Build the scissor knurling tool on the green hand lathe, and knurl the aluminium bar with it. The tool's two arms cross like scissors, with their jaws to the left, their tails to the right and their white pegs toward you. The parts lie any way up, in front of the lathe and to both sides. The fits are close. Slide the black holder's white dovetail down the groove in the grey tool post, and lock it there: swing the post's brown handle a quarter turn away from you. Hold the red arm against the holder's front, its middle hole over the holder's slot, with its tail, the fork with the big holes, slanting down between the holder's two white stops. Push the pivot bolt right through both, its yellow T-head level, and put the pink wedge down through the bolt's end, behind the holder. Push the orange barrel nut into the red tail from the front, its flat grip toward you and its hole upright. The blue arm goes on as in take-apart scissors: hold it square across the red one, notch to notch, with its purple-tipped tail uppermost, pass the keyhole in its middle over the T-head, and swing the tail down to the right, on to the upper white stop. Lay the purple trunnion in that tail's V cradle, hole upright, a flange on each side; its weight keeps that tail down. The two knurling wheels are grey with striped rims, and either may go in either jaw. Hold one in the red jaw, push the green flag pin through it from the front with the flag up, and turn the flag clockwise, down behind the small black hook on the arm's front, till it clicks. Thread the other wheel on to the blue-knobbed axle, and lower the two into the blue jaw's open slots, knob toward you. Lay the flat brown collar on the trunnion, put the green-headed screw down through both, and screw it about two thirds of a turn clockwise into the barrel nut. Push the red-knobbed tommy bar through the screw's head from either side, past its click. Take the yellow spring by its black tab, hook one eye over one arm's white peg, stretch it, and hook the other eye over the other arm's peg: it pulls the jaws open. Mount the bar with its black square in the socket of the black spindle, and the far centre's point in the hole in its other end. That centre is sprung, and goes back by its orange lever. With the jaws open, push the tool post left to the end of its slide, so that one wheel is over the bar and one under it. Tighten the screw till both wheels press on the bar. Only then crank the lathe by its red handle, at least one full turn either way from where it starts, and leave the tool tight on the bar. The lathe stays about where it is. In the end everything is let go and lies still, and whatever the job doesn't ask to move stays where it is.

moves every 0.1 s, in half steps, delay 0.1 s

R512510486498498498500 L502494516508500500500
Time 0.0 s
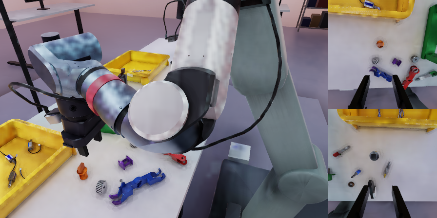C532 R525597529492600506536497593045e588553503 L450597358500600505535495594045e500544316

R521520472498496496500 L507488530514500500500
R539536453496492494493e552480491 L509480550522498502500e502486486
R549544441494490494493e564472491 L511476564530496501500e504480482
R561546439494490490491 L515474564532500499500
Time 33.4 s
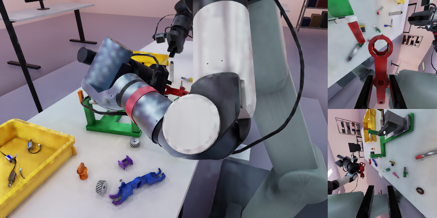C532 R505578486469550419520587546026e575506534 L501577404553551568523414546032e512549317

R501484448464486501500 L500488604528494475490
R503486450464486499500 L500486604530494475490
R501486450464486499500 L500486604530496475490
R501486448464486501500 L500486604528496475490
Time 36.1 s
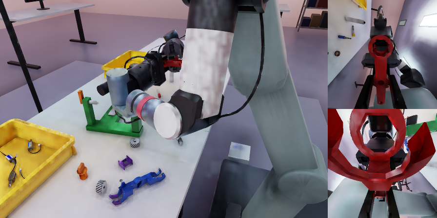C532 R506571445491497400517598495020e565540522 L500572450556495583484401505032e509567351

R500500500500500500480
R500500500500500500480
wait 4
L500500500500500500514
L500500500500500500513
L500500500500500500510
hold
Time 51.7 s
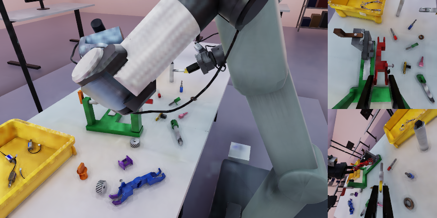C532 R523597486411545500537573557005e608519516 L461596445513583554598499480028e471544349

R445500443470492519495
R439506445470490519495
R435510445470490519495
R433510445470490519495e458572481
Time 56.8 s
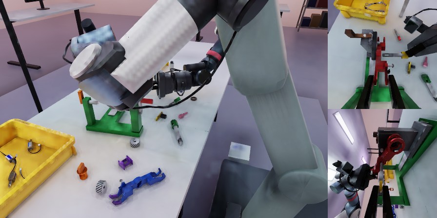C532 R476602456405501470500600502006e573556505 L455595446513583555598499480028e469543351

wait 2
R498500502498500500495
R496500502
R496500500
R496500500
R494500500
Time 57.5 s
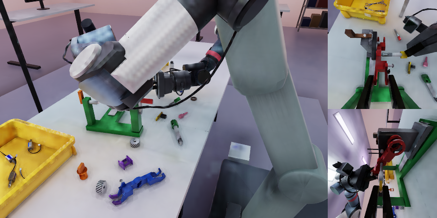C532 R475601457405500470500600501006e573556505 L455595446513583555598499480028e469543351

R494500500
R496500500
R496502502
R494502502
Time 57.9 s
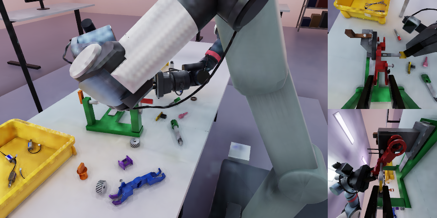C532 R474601457405500469500600501006e572556505 L455595446513583555598499480028e469543351

R494500502
R496500502
R496500502
R496500502
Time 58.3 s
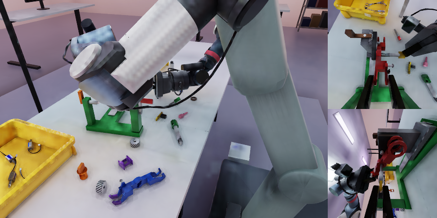C532 R473601457405500469500600501006e571556505 L455595446513583555598499480028e469543351

R494500502
R494502502
R494500500
R496500500
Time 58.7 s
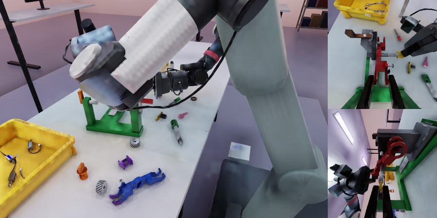C532 R472602457405501469500600501006e571557504 L455595446513583555598499480028e469543351

R494500502
R494500502
R496500502
R496500500
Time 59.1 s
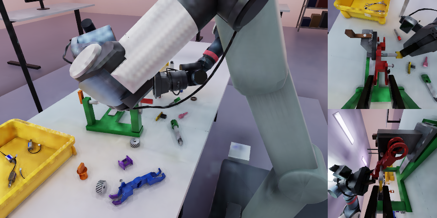C532 R471601457405500469500600501006e570557504 L455595446513583555598499480028e469543351

R494500502
R494500502
R494502502
R496502500
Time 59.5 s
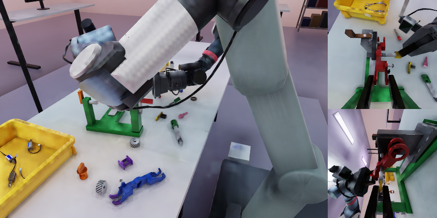C532 R470601458405500469500600501006e570557504 L455595446513583555598499480028e469543351

R496500500
R496500502
R494500502
R494500502
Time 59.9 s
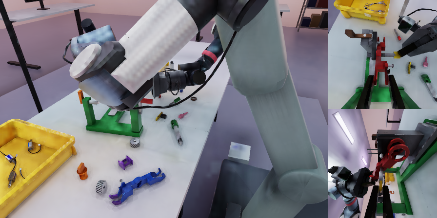C532 R470602458405500469500600501006e569557504 L455595446513583555598499480028e469543351

R494500502
R496500502
R496500502
R494500502
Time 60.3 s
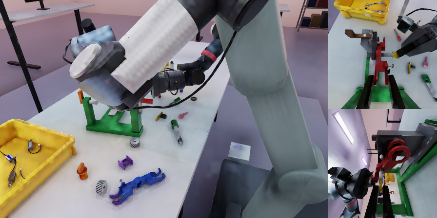C532 R469601458405500469500600501006e568557504 L455595446513583555598499480028e469543351

R494500502
R494500502
R494502502
R496502500
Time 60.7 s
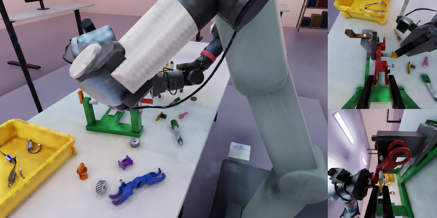C532 R468601458405500469500600501006e568557504 L455595446513583555598499480028e469543351

R496500500
R496500502
R494500502
R494500502
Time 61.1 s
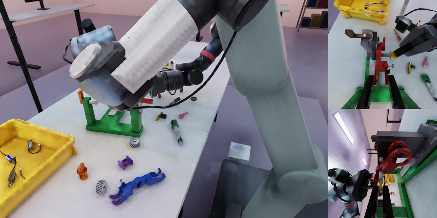C532 R467602458405500469500600501006e567557504 L455595446513583555598499480028e469543351

R494500502
R496500502
R496500502
R494500502
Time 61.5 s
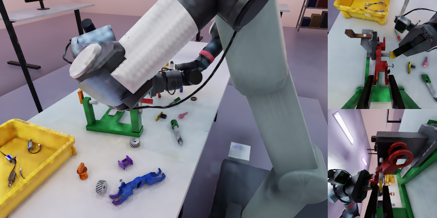C532 R466601458405500469500600501006e566557504 L455595446513583555598499480028e469543351

R494500502
R494500502
R494500502
R496500502
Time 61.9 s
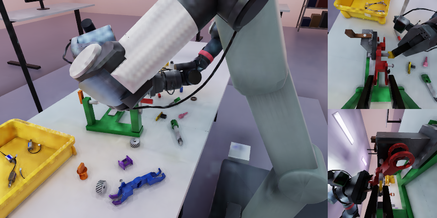C532 R465601459405500469500600501006e566557504 L455595446513583555598499480028e469543351

R496502502
R494502502
R494500502
R496500502
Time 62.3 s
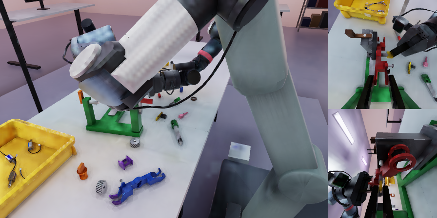C532 R464602459405500469500600501006e565557504 L455595446513583555598499480028e469543351

R496500502
R496500502
R494502502
R494502502
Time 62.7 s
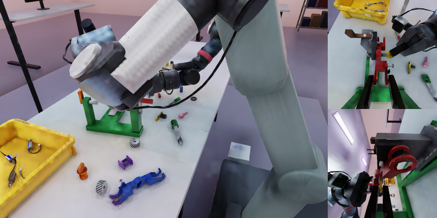C532 R463602459405500469500600501006e565557504 L455595446513583555598499480028e469543351

R500500500
hold
hold
hold
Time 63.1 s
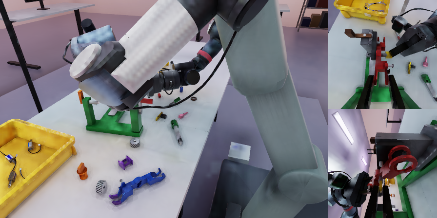C532 R463602459405500469500600501006e564557504 L455595446513583555598499480028e470543351

R500500500500500500514 L500500500500500500514
R500500500500500500510 L500500500500500500510
R500500500500500500506 L500500500500500500508
hold
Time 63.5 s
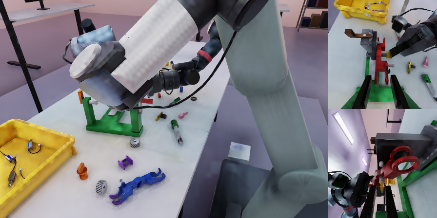C532 R463601459405500470500600501016e565557504 L455595446513583555598499480037e469543351

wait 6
R522502508 L498482488
R544502513 L496464474
R548504509492492488500 L493468462500488494500
R538502501486486480500 L497480458500478488500
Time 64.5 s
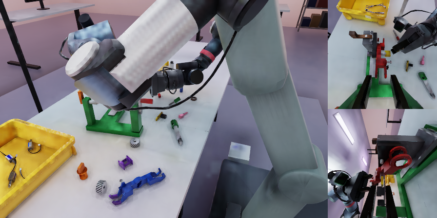C532 R469602460405501468502600499015e567555506 L455591443513582555598498481037e469541347

R528500499484484476500 L501490454498474484500
R524500494482482474500 L501494452498470482500
R524498494484482474500 L501496450500468480500
R524498494483484472500 L503496452500468480500
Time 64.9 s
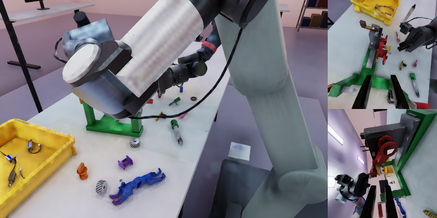C532 R475602459411513456521597487015e568548515 L455588434511581558599485502037e472540338

R524498494485484470500 L503496452498468482500
R526498494487484470500 L503494452500470482500
R526496494487486470500 L501494452500470482500
R526498494489486468500 L501496450498468480500
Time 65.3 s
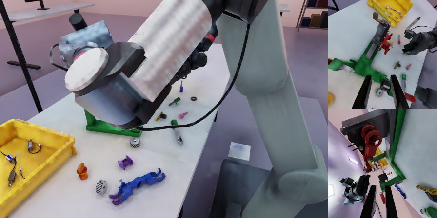C532 R481602457422527444545587479015e565538523 L455586425509580560593471525037e477538328

R526498494491488468500 L503496452500468480500
R526496494493488468500 L503496452500468482500
R528498491493490466500 L503494452498468482500
R526496494495492466500 L503494452498470482500
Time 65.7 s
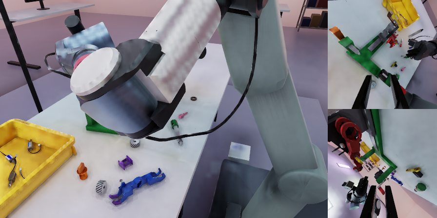C532 R488603455436541435567571478015e560529528 L456585415506579561579459546037e483536319

R528498493499494464510 L503496452500470482500e537490465
R526498494501494464510 L503496450500468480500e539492467
R528502491503498464511 L505496452500468480500
R526506494507500466506e490482504 L503496452498468480500
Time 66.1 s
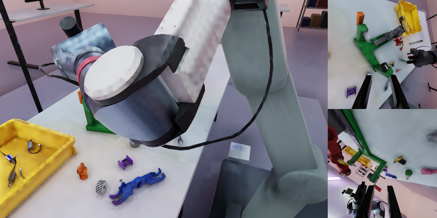C532 R495603453452556433585548480026e554521531 L456583406502578562559449562037e490533312

R526510494507502466500 L503496454498470482500
R524512494509504466500 L503494456500472484500
R528514491509506466500 L503496464500478486500
R530516489511508466500e492514494 L501498472498484490500
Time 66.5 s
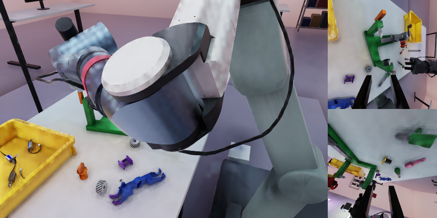C532 R501606452468572438595525480030e554520531 L457582397499578562537442573037e496529306

R528516489515510468500 L502500486498492494500
R524514490518510474500 L502502496
R526514490518514476500
R530516489520516476500
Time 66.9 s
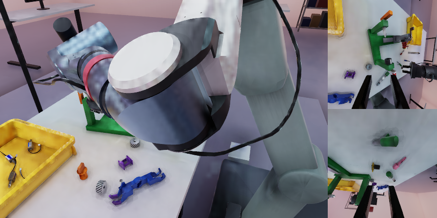C532 R507610451482585450596505473030e552525529 L457582395499579562531442575037e498528305

R528514487522516478500
R528514487524518480500
R526514488524520484500
R528516487524522486500e491556462
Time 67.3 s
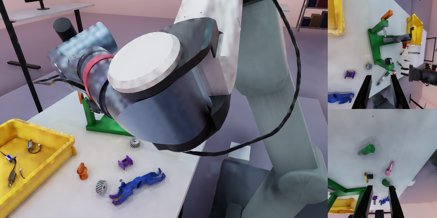C532 R513614450491594468591495459030e548533524 L457582395499579562531442575037e498528305

R528516487524522488500e493556458
R528514485522522490500
R520510490516516494500
R516508492512510494500
